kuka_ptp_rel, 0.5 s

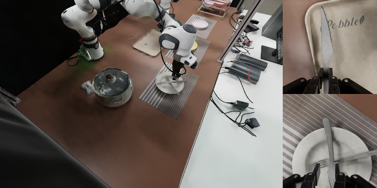R joints -3 44 8 -82 -6 126 -27, 725 -474 94, 0 1 -100, 53 -85 -1, 32. L joints -24 29 -28 -121 23 142 -53, 360 86 50, -1 3 -100, -25 -97 -2, 14. Camera 825 -1094 762, -28 47 -84, 86 52 0

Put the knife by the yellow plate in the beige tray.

R: PTP_REL {A1 0.00, A2 0.23, A3 -0.04, A4 -0.04, A5 0.04, A6 0.34, A7 -0.31}
R: GRIP(32.4)
L: PTP_REL {A1 -0.99, A2 0.05, A3 1.09, A4 -0.19, A5 -0.56, A6 0.82, A7 -2.11}
L: GRIP(0.0)
